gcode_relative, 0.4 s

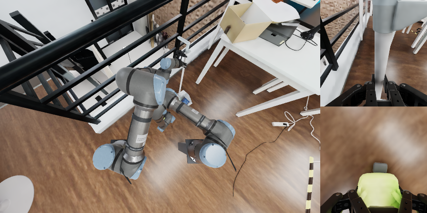R 376 -45 12, 0 0 -100, -100 9 0, 71. L 752 -242 614, 52 -64 -56, -70 -70 14, 21. Camera 78 -7 1322, 33 0 -94, -1 -100 0

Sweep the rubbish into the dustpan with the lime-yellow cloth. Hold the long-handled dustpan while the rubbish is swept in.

T1 G91 G1 X-2.0 Y-18.5 Z0.7 A0.0 B0.0 C0.0 S61.0
T2 G91 G1 X0.0 Y0.0 Z0.0 A0.0 B0.0 C0.0 S0.4
